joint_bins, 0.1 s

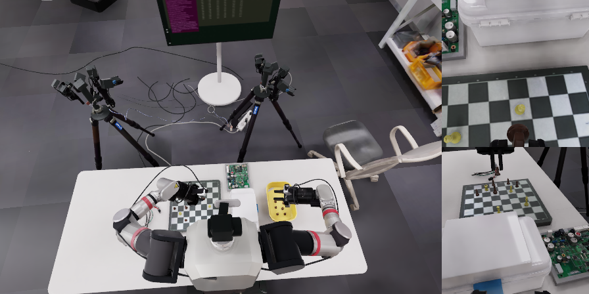R joints -8 -65 10 -73 39 -77 -26, 275 -312 240, 19 90 -39, 98 -22 -2, 30. L joints -42 54 -43 -97 -89 -57 -22, 307 110 177, -7 -63 -78, -100 9 2, 11. Camera -90 7 1497, 48 -2 -88, -6 -100 -1

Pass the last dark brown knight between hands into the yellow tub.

126 139 130 129 126 123 124 88 135 118 136 137 150 124 151 0
